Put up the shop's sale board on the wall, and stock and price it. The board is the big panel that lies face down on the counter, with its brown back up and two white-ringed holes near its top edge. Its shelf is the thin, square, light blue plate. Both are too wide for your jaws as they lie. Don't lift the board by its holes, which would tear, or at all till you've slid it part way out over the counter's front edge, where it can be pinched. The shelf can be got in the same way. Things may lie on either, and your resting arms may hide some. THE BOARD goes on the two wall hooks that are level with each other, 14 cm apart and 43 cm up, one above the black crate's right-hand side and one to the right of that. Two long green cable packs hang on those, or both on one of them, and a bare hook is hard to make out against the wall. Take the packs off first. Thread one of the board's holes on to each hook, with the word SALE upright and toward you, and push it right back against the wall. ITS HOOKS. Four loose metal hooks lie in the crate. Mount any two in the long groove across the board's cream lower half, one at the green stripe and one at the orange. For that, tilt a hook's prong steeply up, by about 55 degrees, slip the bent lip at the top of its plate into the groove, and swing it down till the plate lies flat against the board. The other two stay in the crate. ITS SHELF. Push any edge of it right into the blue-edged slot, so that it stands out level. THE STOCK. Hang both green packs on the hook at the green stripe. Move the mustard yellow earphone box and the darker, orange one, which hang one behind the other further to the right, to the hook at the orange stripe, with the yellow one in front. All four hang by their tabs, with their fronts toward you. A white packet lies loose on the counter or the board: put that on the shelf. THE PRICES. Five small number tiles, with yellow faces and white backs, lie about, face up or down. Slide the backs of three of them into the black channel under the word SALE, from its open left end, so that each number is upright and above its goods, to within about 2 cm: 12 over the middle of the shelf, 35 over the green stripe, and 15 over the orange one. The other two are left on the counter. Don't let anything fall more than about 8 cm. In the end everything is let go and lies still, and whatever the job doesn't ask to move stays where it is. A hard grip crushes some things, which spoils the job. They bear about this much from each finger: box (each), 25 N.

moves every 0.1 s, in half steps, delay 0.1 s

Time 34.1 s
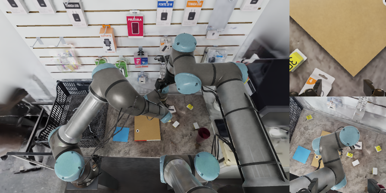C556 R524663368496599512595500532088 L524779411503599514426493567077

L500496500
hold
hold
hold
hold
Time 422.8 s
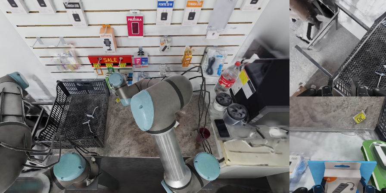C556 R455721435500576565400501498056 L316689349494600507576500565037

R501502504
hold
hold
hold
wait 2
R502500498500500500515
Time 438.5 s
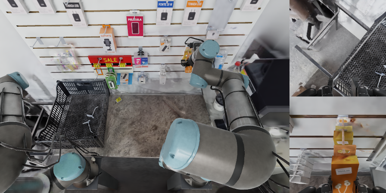C556 R560674421501585553600498500036 L316689349494600507576500565037

R500474478
R501474480
R501474480
R501474480
R501480484
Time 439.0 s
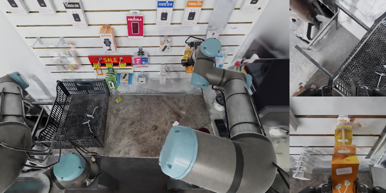C556 R560670417501585552600498500036 L316689349494600507576500565037

R500484490
R501490494
R502492498
R502494500
R502496500
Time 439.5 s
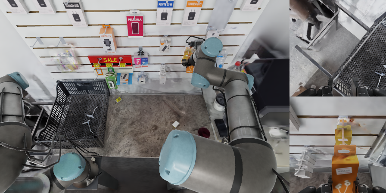C556 R560668416501585552600498500036 L316689349494600507576500565037

R502496502
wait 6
R488504500
R459508497
R415516489
R365524479500502498500
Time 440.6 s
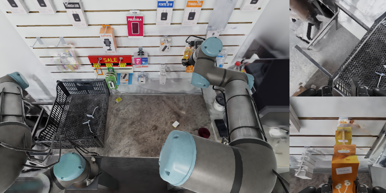C556 R558668416502585553600498500036 L316689349494600507576500565037

R318530467501504496500
R283532448503504495500
R262530431508506497500
R255526412512506498500
R312518427510504500500
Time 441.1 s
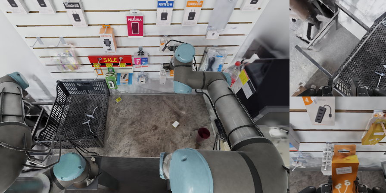C556 R532671411504584554600496499036 L316689349494600507576500565037

R322514417512504502500
R341510416515504504500
R357508416515502504500
R385506429513502504500
R423504448509502503500
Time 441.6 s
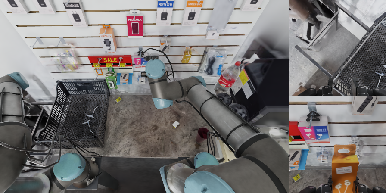C556 R505673399504580559600497496036 L316689349494600507576500565037

R454504467
R477504481
R488504490
R495504495
R497504496
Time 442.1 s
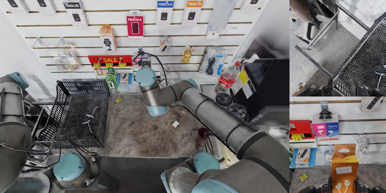C556 R497673394504579562600498496036 L316689349494600507576500565037

hold
hold
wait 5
R491500508
R463504522498498500500
R416512544
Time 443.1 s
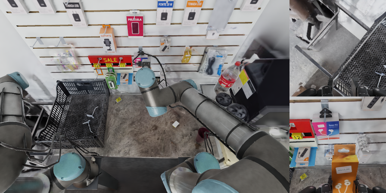C556 R497674394504579561600498496036 L316689349494600507576500565037

R359526565494496503500
R300550581492496503500
R246580586492496503500
R288572567494496501500
R258602556494496501500
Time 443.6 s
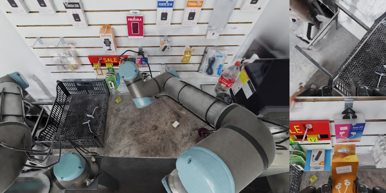C556 R471680405502581559600499498036 L316689349494600507576500565037

R234630537494496501500
R285610523
R262638506
R325604496
R307628483498498498500
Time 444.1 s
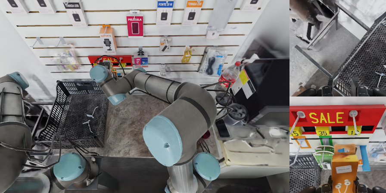C556 R441696410501582557600500499036 L316689349494600507576500565037

R304640469
R309644460498496498500
R342624461
R392588469
R434554478
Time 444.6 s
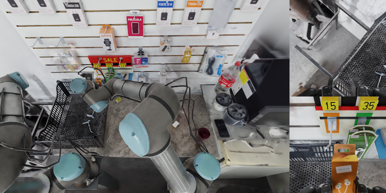C556 R414715406501583556600499501036 L316689349494600507576500565037

R466528487
R483514493
R491506495
R493502497
R495500497
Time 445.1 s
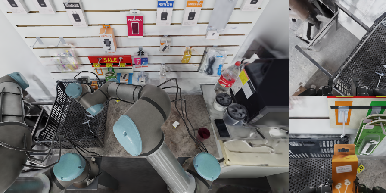C556 R408720404500583556600499501036 L316689349494600507576500565037

hold
hold
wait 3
R500494510504500501500
R499490520511500502500
R497486529514500502500
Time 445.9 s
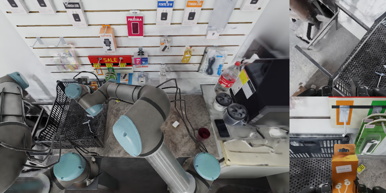C556 R407720404500583556600499501036 L316689349494600507576500565037

R496484535519498503500
R498492537514498502500
R498496537510500500500
R501500528
R501500520
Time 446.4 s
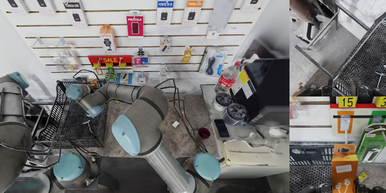C556 R406718409499578562600500502036 L316689349494600507576500565037

R503506518
R505512519
R506518525504500501500
R509524529506500501500
R509528533508500501500
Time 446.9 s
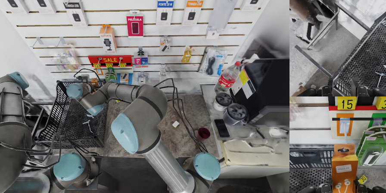C556 R407719412499578563600500501036 L316689349494600507576500565037

R508524527508500501500
R508526527512500500500
R508526527518500499500
R509526529522500500500
R509524529526500500500
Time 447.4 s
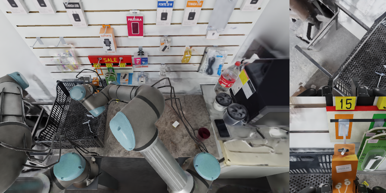C556 R408723417499573569600500501036 L316689349494600507576500565037

R507522529528498499500
R505518530530498499500
R501514532530498499500
R501510534528500499500
R500508535526500500500
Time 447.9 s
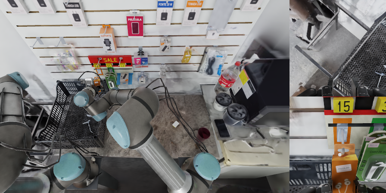C556 R409726422499563578600500501036 L316689349494600507576500565037

R499506533524500500500
R499506531522500500500
R499504529520500501500
R498504527518500501500
R500502524516500499500
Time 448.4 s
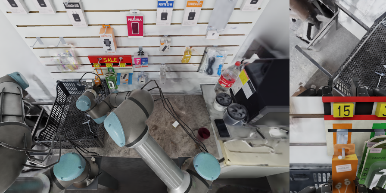C556 R408726427499552585600500501036 L316689349494600507576500565037

R500502522514500500500
R502502522512500500500
R501502518510500500500
R501502516510500500500
R500504514508500501500
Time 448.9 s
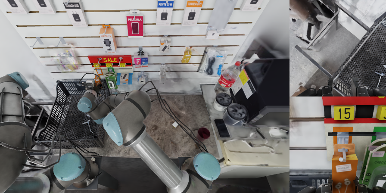C556 R408727430499546589600500501036 L316689349494600507576500565037

R500504514508500501500
R502504514508500499500
R502502512506500499500
R502502512506500499500
R502502510
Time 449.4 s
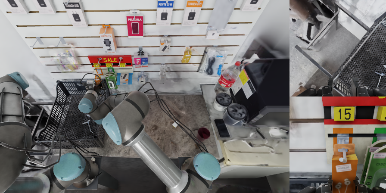C556 R408727432499542591600500501036 L316689349494600507576500565037

R502502510506500501500
R502502510
R502502510506500501500
R501502508
R501502508506500499500
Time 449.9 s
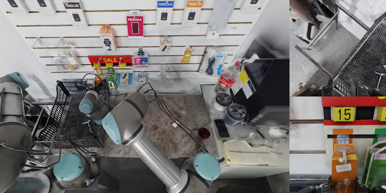C556 R408727433499539592600500501036 L316689349494600507576500565037

R501502508
R501502508506500499500
R502502510
R501502508
R501502506
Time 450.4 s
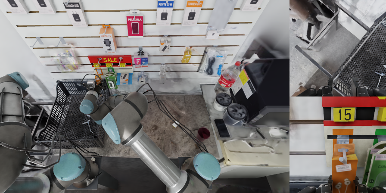C556 R408728435499537593600499501036 L316689349494600507576500565037

R501500504
hold
hold
hold
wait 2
R500500500502500500514
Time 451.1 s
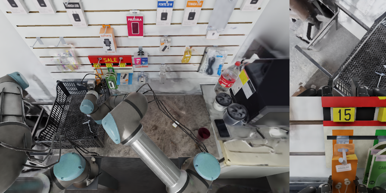C556 R408728435499537593600499501036 L316689349494600507576500565037

R500500500502500500514
R500502500502500500514
R500502500500500500514
hold
hold
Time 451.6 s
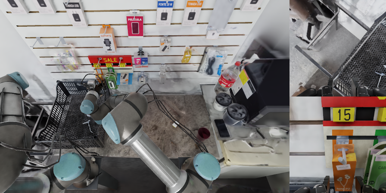C556 R408728435499536593600499501050 L316689349494600507576500565037

hold
hold
hold
hold
hold
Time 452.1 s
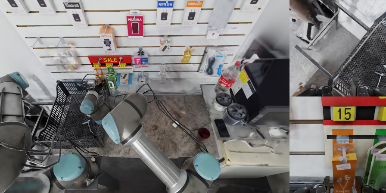C556 R408728435499536593600499501050 L316689349494600507576500565037

hold
R500496500
R500496500
R500496500
hold
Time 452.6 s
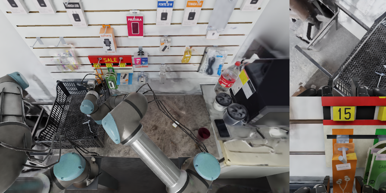C556 R408728435499536593600499501050 L316689349494600507576500565037

hold
hold
hold
hold
R499492480
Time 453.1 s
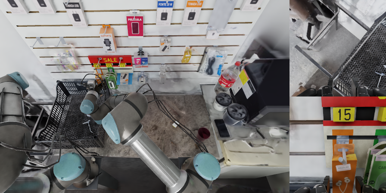C556 R408728435499536593600499501050 L316689349494600507576500565037

R499478441
R500470423
R499474431
R500482449
R501490469
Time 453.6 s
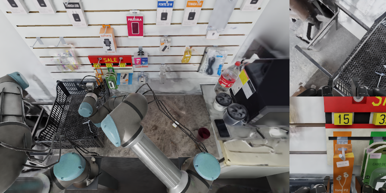C556 R408725428499536593600499501050 L316689349494600507576500565037

R499494484
R499498494
hold
R499502504
R501502506
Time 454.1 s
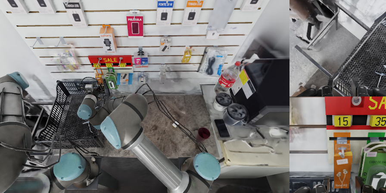C556 R408724425499536593600499501050 L316689349494600507576500565037

R501502506
R501502506
R501504504
R501504504
R500504502
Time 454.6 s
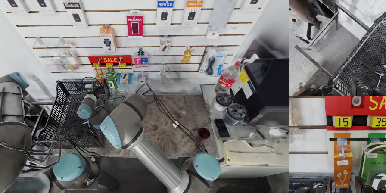C556 R408724425499536593600500501050 L316689349494600507576500565037

hold
hold
hold
hold
hold
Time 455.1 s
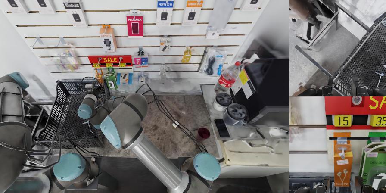C556 R408724426499536593600499501050 L316689349494600507576500565037

hold
hold
hold
hold
hold
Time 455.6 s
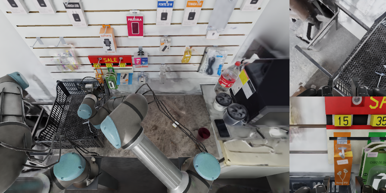C556 R408724426499536593600499501050 L316689349494600507576500565037

hold
hold
hold
hold
hold
hold
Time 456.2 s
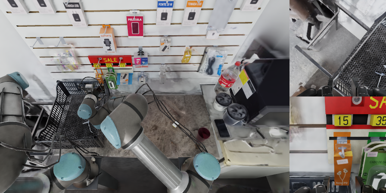C556 R408724426499536593600499501050 L316689349494600507576500565037

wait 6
R506502497
R519502491502498500500
R542506483
R568508471504496497500
R598508458503496495500
R627506443505494495500
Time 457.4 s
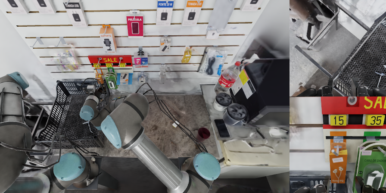C556 R414724423498535594600499502050 L316689349494600507576500565037

R652500425507494495500
R676494409507494493500
R693484394509494492500
R709472379509492492500
R717462365511492490500
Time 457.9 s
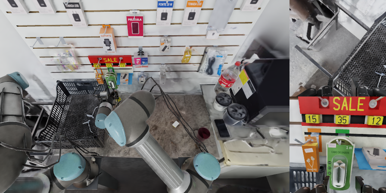C556 R435724412496532595600496505050 L316689349494600507576500565037

R667466394507494493500
R668458388509494492500
R667450382509494492500
R676440372509494492500
R677430366509496492500
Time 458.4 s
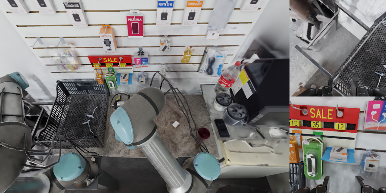C556 R462718394494528596599492508050 L316689349494600507576500565037

R667428370509496492500
R647430381509496492500
R619440400507496493500
R587454425505498495500
R557470452
